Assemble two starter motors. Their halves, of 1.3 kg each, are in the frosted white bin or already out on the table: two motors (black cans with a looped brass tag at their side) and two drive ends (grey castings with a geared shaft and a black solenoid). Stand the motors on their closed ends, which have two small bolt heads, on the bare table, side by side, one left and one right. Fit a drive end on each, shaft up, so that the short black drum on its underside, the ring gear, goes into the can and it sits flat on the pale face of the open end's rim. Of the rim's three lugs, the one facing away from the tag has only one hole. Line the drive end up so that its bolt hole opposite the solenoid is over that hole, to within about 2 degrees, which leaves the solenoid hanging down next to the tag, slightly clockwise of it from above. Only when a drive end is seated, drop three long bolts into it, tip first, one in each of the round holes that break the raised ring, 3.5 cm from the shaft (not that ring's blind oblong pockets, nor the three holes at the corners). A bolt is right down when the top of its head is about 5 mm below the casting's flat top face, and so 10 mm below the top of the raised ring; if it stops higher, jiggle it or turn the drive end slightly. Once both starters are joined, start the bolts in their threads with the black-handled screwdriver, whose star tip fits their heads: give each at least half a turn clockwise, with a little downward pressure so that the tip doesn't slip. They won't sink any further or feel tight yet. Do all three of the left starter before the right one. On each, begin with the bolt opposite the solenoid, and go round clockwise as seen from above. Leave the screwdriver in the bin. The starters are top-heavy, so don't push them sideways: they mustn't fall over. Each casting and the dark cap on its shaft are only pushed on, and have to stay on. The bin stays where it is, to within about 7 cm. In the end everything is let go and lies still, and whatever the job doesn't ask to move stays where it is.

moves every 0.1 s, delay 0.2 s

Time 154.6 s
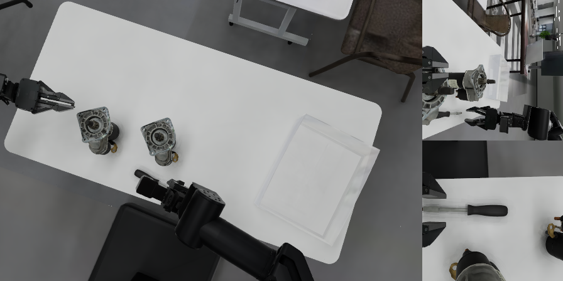C584 R463772238466593517544499590032e540689183 L404729297595528483482501402008e337681232

L519506495497500484494
L515508497498500491494
L512515497
L505508499
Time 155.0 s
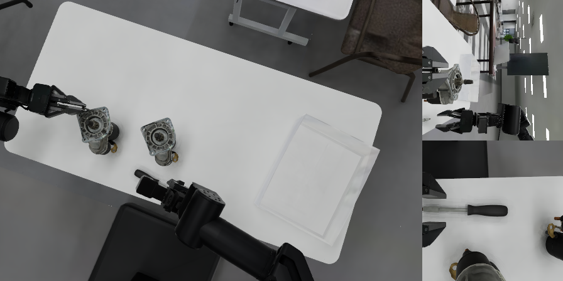C584 R463772238466593517544499590032e540689183 L411730295598501482482500402008e346692233

L502503499
hold
hold
L501503500
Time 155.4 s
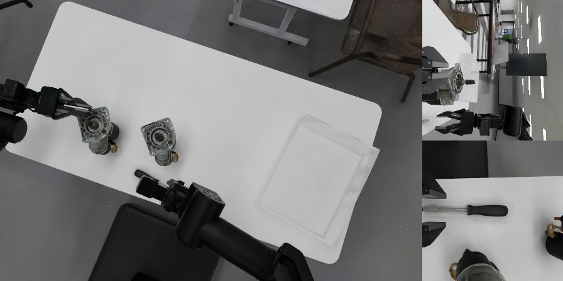C584 R463772238466593517544499590032e540689183 L413733295598500482482500402008e349695233

L501506500
L501505500
L500505501
L500506501
L501505500
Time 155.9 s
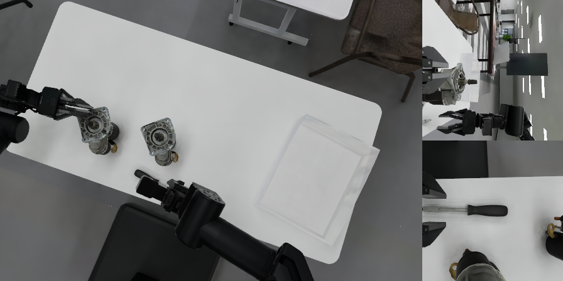C584 R463772238466593517544499590032e540689183 L413735294598500482482500402008e351697233

L500505500
L500507500
L501507500
L501506500
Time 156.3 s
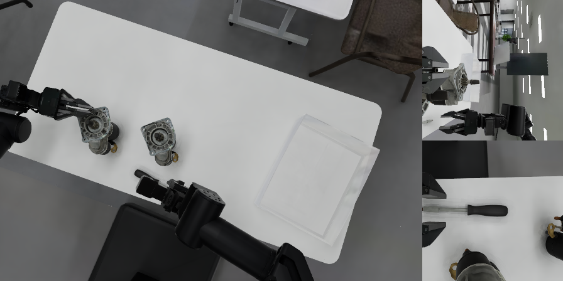C584 R463772238466593517544499590032e540689183 L413737295598500482482500402008e354698233

L501506500
L501505500
L500505500
L500506500
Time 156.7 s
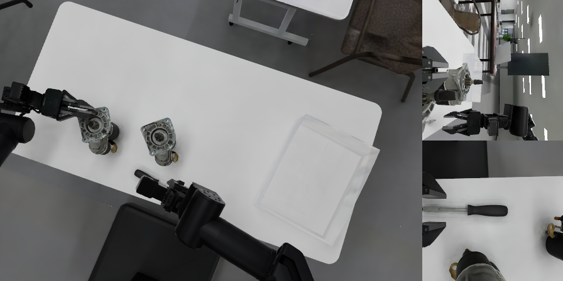C584 R463772238466593517544499590032e540689183 L413740295598500482482500402008e358701234

L501505501
L501502501
hold
hold
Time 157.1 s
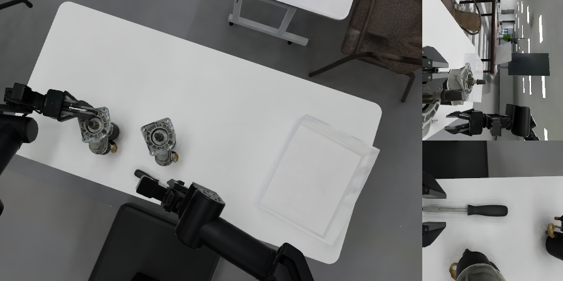C584 R463772238466593517544499590032e540689183 L413742294598500482482500402008e361702234

hold
R494510503500500500495 L500499500501500500514
R488519505500501500495 L500499500501500500511
R485524504499501500492 L500500500500500500508
R486525504500500500495
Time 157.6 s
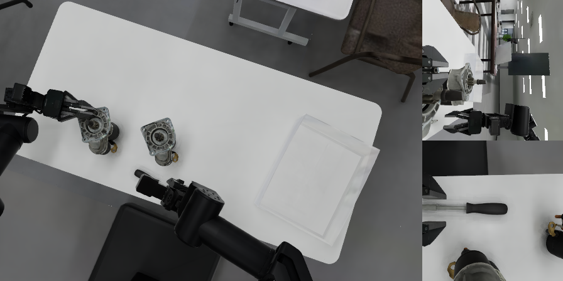C584 R462774239467593518544499590030e538690184 L413742294598500482482500402013e362702234

R491523502
R496521499
R499515499
R498511499
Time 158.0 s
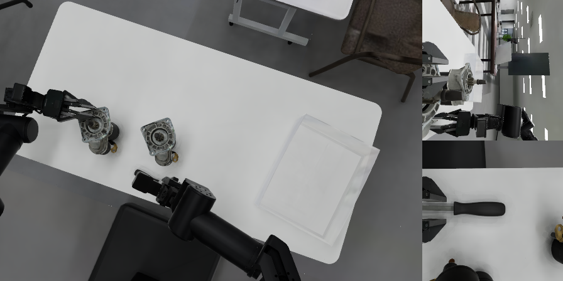C584 R458784241467593518545499589024e533695185 L413742294598500482482500402017e361702234

R498505499499500500476
R498502499499500500476
R499500499500500501488
R499500500500500501493
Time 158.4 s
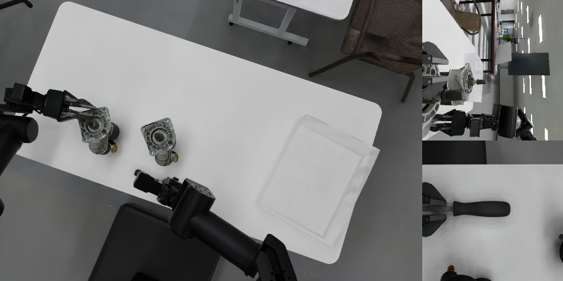C584 R458787241467593517545499589010e532696185 L413742294598500482482500402017e361702234

R500500500500500500493
R499500500500500500493
hold
hold
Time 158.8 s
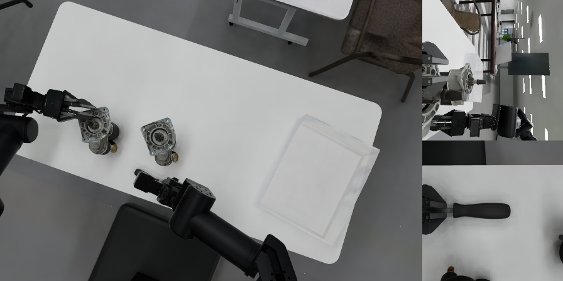C584 R458787241466593517545500589008e532696185 L413742294598500482482500402017e360701234

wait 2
R503483498500499501493 L492491502
R506467496500499503493 L484482503
R516454494501498507493 L485466500500500505507
R524450488502496510493 L493454495500500510507
R530450485502496512493 L503447486500502513513
R530451484502496514493 L515447482499503514510
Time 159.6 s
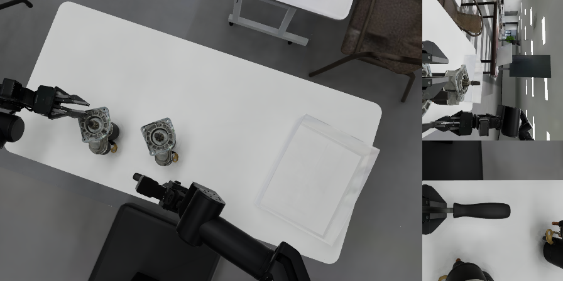C584 R461774237459590516542503591008e541690180 L410733295598505483483498401021e348693232

R531452485502495515493 L530457474500503515515
R532452484502495515493 L538468469500502517510
R531451494502496515493e520483458 L544482464499503517506
R529451503501495515493e512488468 L546488464500503517500
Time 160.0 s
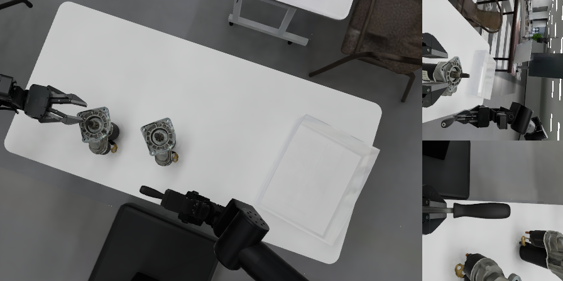C584 R472754229439578513533510594008e556679164 L418716288594528482483492402037e329672228

R518464527502496515493 L547492464500502516500
R507476546502497514493 L547492464500502515500
R497488549501496512493 L547494464500503512500e518507518
R493495547501497510493 L546494467500503510500e524510522
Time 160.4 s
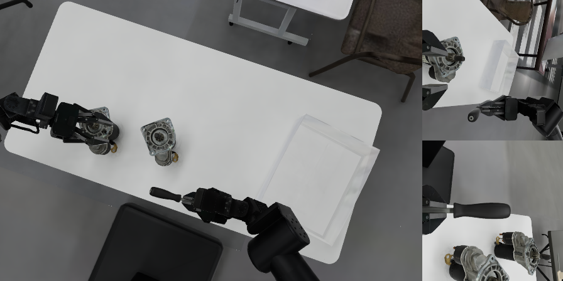C584 R480737234422562509522515596008e560676157 L436715274584551480486485402040e329666229

R493500538500498507493 L538504474499502506500
R494500531500499505493 L531509481500503503500
R497499517500500503493 L516507490
R498498505 L506503495
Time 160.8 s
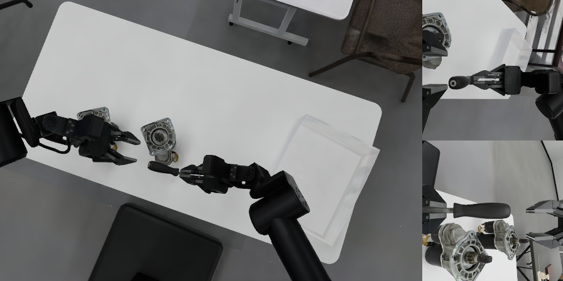C584 R478735252415552505516517597008e553681170 L452715263576562478486483402040e336669236

hold
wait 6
L510507496
L521515492
L524520489
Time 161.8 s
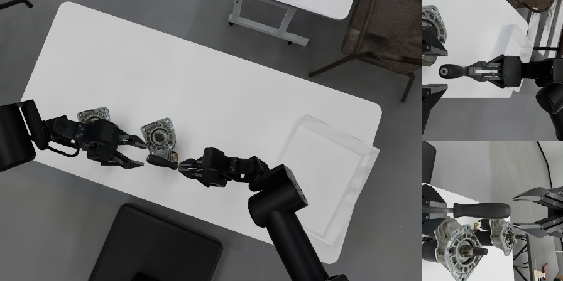C584 R477735254414550505516517597008e551682173 L455717261575562478485483403040e340671238

L522520491
L516515494
L512511494
L506506497
